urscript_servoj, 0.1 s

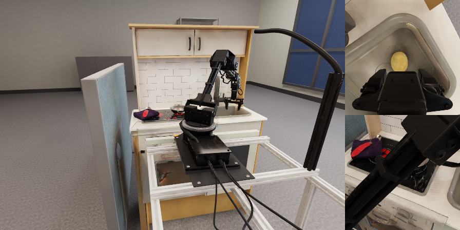R joints -41 45 -27 0 69 -9, 345 -298 78, 2 -2 -100, -53 -85 1, 55. Camera -529 160 364, 94 -13 -33, -14 -99 -1
servoj([-0.7091, 0.7888, -0.4785, -0.0002, 1.1984, -0.1577])
rq_move(5)

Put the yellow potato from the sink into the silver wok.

servoj([-0.7054, 0.8225, -0.5069, 0.0055, 1.2001, -0.1520])
rq_move(0)
